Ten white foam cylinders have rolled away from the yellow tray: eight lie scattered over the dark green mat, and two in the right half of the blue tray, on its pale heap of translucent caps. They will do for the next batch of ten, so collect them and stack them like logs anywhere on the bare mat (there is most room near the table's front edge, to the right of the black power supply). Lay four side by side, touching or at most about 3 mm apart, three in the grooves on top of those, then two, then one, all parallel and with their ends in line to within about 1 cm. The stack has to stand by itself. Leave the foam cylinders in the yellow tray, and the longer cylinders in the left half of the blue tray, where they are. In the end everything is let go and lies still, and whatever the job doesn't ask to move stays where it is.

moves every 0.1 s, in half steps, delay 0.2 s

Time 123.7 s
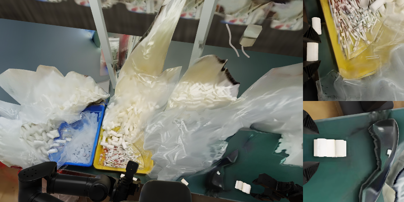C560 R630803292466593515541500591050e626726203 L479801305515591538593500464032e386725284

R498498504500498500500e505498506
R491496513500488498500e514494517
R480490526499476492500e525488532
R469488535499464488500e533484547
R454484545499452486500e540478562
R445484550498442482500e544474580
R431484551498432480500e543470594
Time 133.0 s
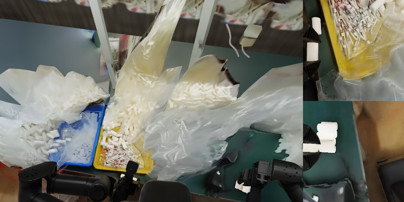C560 R618799297500600499408501539013e640715230 L479801305515591538593500464032e386725284

R504502498
hold
hold
hold
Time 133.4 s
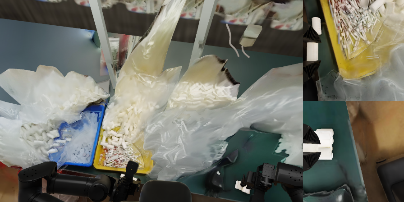C560 R620799296500600499409500540013e639716227 L479801305515591538593500464032e386725284

hold
R497506494
R495512490
R495516488
R495518492
R495520494
R496518496
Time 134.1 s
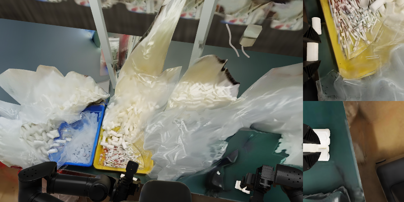C560 R619802294500600499409500540013e639716226 L479801305515591538593500464032e386725284

R498514498
R498512500
R498506502500502500518
R498502502500502500518
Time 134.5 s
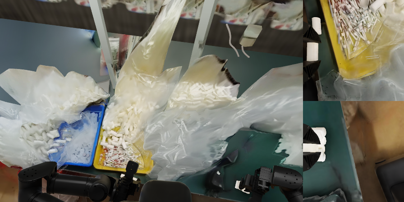C560 R619805293500600499409500540013e638717226 L479801305515591538593500464032e386725284

R500500500500500500514
R500498500500500500506
R500494500
R500488500
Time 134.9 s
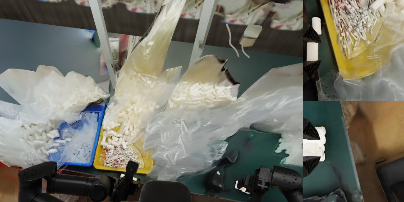C560 R619806293500600499409500541030e638717226 L479801305515591538593500464032e386725284

R500484500
R500480502
R500480502
R500480500
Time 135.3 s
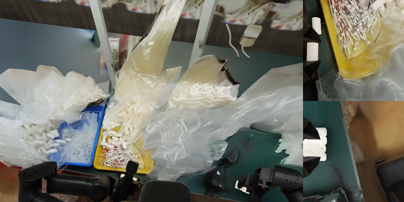C560 R619803293500600499409500541031e638717225 L479801305515591538593500464032e386725284

R498480498
R498478500
R500478500500500500525
R500480500500500500525
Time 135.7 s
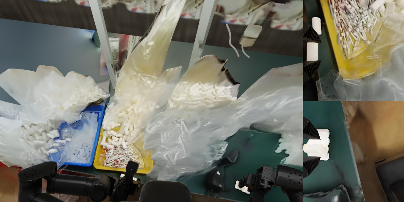C560 R619799294500600499409500541031e638716225 L479801305515591538593500464032e386725284

R500488500500500500519
R500496500502500500507
hold
hold
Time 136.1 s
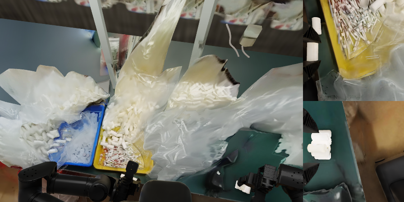C560 R619796294500600499409500541055e638716224 L479801305515591538593500464032e386725284

hold
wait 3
L506460501500512500500
L510420503502522498500
L540404520508528495500
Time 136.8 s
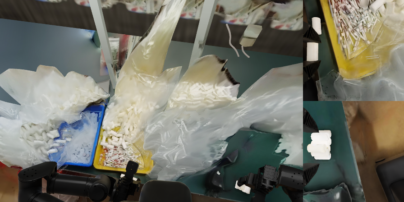C560 R619796293500600499409500541055e638716224 L479800305515592537593500463032e387724285

L563416526508528497500
L575446527506526497500
L573472527506522497500
L568484521504520498500
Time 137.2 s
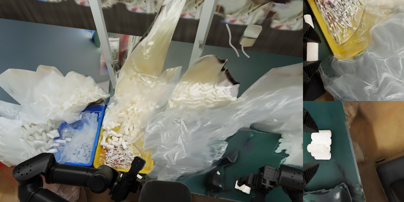C560 R619796293500600499409500541055e638716224 L490783307525591534583499444032e391715293

L570488517502518498500
L572492515502518498500
L572494513502520498500e563476552
L571496507502520498500e565476548
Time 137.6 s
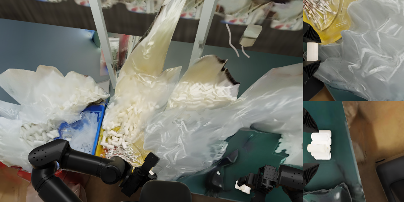C560 R619796293500600499409500541055e638716224 L503781310530590532575498434032e402712305

L569498503504518500500
L570500497502518498500
L571500491502520498500
L571502487504518498500
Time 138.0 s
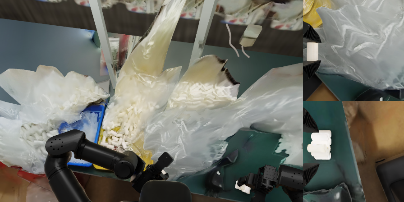C560 R619796293500600499409500541055e638716224 L517781310536589528565498424032e416709315

L571504483502518498500
L568504479500520498500
L568504481502520498500
L568504481502518498500
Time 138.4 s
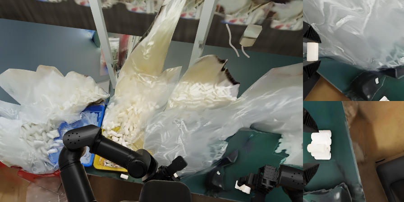C560 R619796293500600499409500541055e638716224 L532781307541588524554498416032e430709321

L568506479502518498500
L570506481502518498500
L568506479502518498500
L567518483502518498500
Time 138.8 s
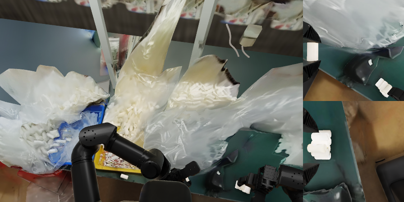C560 R619796293500600499409500541055e638716224 L546782302545587519541499409032e443709324

L563530484502520498500
L557536484502518500500
L541550490500518500500
L531564493500520498500e524554496
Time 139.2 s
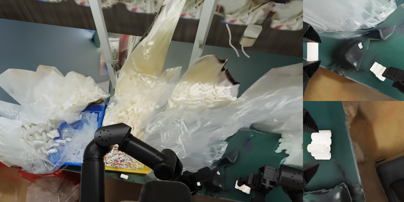C560 R619796293500600499409500541055e638716224 L559786298549586514528499404032e456711324

L522570498502518500500e516562494
L517572492498514500500
L510574497498512500500
L504572502500512500500
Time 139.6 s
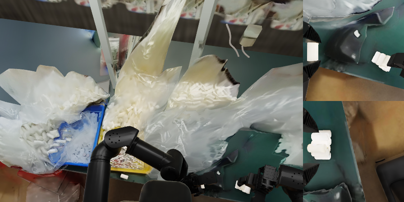C560 R619796293500600499409500541055e638716224 L567800296552585507513500401032e462720323

L504556500
L502544498
L502526496
L500516498e497534490
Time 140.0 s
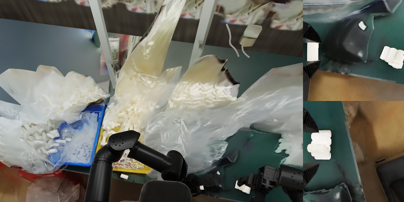C560 R619796293500600499409500541055e638716224 L568811297553585505508501400032e463729322

L502506500500498500518e495532490
L502502502498498500518
L502500502500500500514
L500500504500498500505
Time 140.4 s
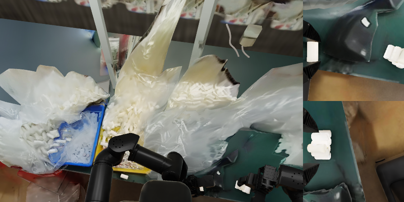C560 R619796293500600499409500541055e638716224 L568813296553585504508500400039e462734320

L496482502e492512497
L494466501e488508499
L482434500498490500506
L466412501496480504506
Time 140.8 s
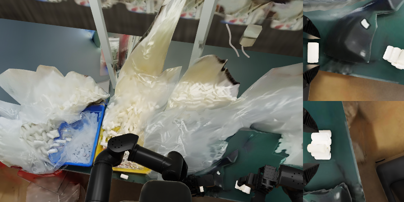C560 R619796293500600499409500541055e638716224 L567811296552585505508500400049e461735320

L453426509496478504505
L443450512498478502500
L437468508496480504500
L434480504496480504500
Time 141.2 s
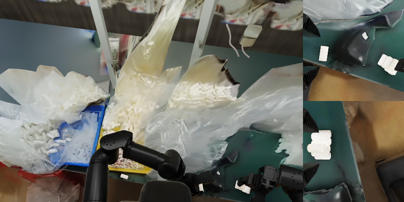C560 R619796293500600499409500541055e638716224 L559797297549587509522498402054e455732321

L431490509498480502500
L428498505496480502500
L428500505494480505500
L426500505494480505500
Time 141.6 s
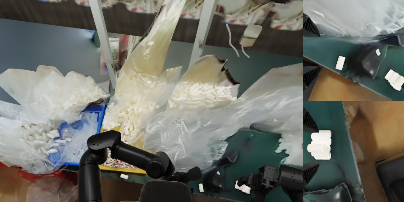C560 R619796293500600499409500541055e638716224 L546794299545588515536497407054e443732321

L426500505496478504500
L426502503496478504500
L426502503494480505500e436482482
L426502505495480507500e436474480
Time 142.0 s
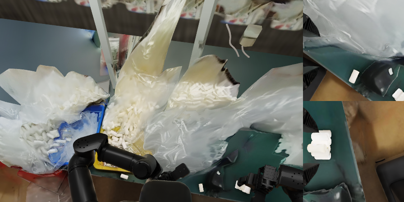C560 R619796293500600499409500541055e638716224 L529793301539590519552496414054e428732317

L426500507497480506500
L426500505496480504500
L426500505496480504500
L426502505496478504500e436472464
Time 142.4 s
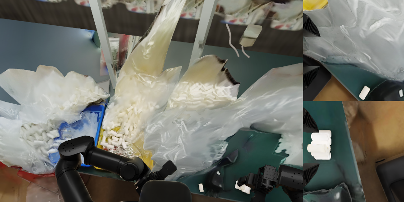C560 R619796293500600499409500541055e638716224 L516794302533592521562495422054e416729313

L426502505496478504500e438468462
L426500507497480506500
L426500505496480504500
L426500507496478504500
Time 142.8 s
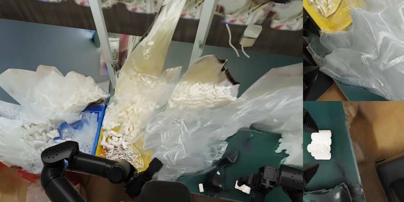C560 R619796293500600499409500541055e638716224 L501794303527593523574496432054e403725305

L428500507496478504500
L428500507496480504500
L426500505494480505500e453474434
L426500505494478505500e457474434
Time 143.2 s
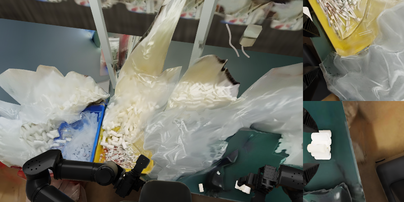C560 R619796293500600499409500541055e638716224 L486794305520595525583497445054e391722293

L428508507497478506500
L438516504496482504500
L450518503498484504500
L456518504498486504500
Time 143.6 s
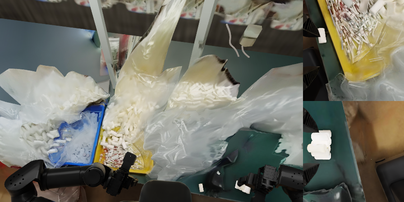C560 R619796293500600499409500541055e638716224 L472795306514596524590498457054e383718280

L474512501498492502500
L486516501498494500500
L492522499498492500500
L492522499496492502500
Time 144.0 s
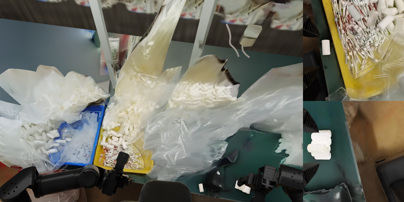C560 R619796293500600499409500541055e638716224 L466798307510596524593499464054e381718273

L494520497496494502500
L494516501
L494514499500496502500
L496512500
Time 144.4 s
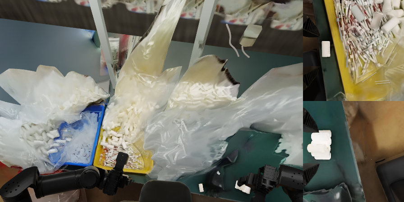C560 R619796293500600499409500541055e638716224 L464801307508597523595499468054e381719273

L496512496498496500500
L496512498
L496510500
L498506500
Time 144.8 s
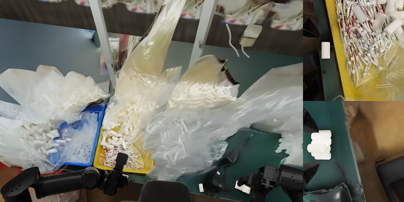C560 R619796293500600499409500541055e638716224 L464803307507597524595500470054e381720273

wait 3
R496500502e500500504
R487500507500504504500e500500504
R471502513501508508500e503500506
R455504516501512512500e503502506
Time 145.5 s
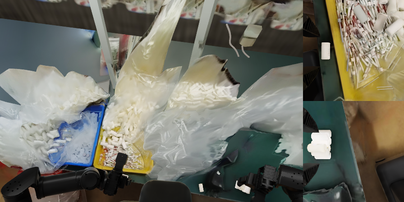C560 R618796294499600500409500542055e638716224 L464804307507597523596500471054e381720273

R444506520502516516500e503504506
R436506522502520518500e503504508
R430506525500524520500e503504510
R424504524498526520500e503504510
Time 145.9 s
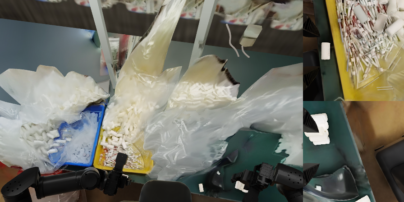C560 R609797298490599502415491551056e638717225 L464804307507597523596500471054e381720273

R422504522496528520500e503506510
R422504520496530522500e503506510
R427506515494532521500e503504510
R433508511490534519500e503504512
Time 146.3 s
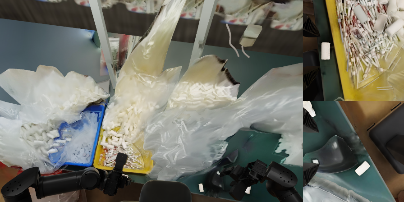C560 R592797304474596505432478569056e639718227 L464804307507597523596500471054e381720273

R436512502486534517500e503506512
R441514498485534515500e501506512
R449514493483532514500e501504510
R456516486481532510500e501504512
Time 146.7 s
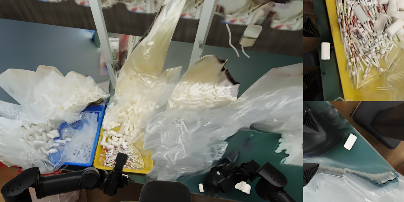C560 R580799306463593506455477586056e639719229 L464804307507597523596500471054e381720273

R464520481482530506500e501504510
R467520473482526504500e501504508
R475520470480524504500e501502508
R481518470482520502500e501502508
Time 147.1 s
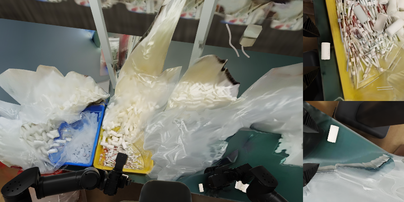C560 R573802304460591503474485596056e639719231 L464804307507597523596500471054e381720273

R487518471484516500500e501502506
R487514473488512499500e501502506
R492510481492510499500e500500504
R495506486494506501500e500500502
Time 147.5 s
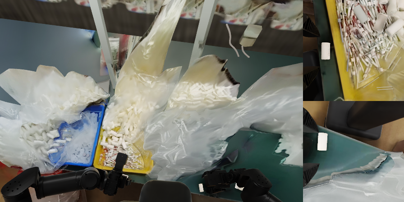C560 R570806298459591499488496599056e640720232 L464804307507597523596500471054e381720273

R497504492e500500502
R500502496
R500502496
hold
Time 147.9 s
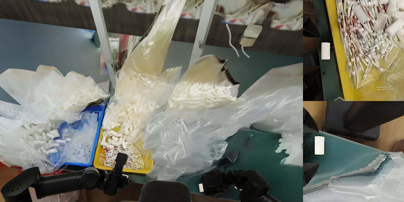C560 R569807297459591497492499600056e640720232 L464804307507597523596500471054e381720273

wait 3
R502510496498502500491 L500508502500498502492
R503516494498502500491 L498518504500498502492
R503520494500502498493 L498522504498500500493
R500522496500502500500 L500522504
R495522494 L498522504
R494522497 L500522502
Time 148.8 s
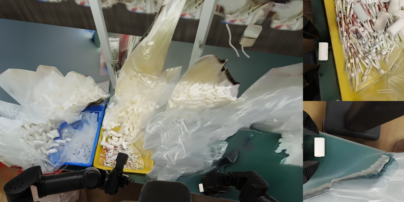C560 R569810296459591498494499600048e640720233 L464808308507597523596500471047e382721275

R494518497 L500522504
R498514498 L500522504
R500506500500502498484 L500518502
R502502502500502498484 L500514502
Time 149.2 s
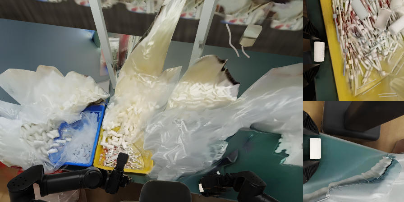C560 R567813295459591497494500600048e640719236 L464812309507597523596500471047e382722276

R500498502500500500488 L500508500500498502484
R500498502500500500495 L498502500500498502484
R502494502 L500498498500500500488
R506488501 L500498498500500500495
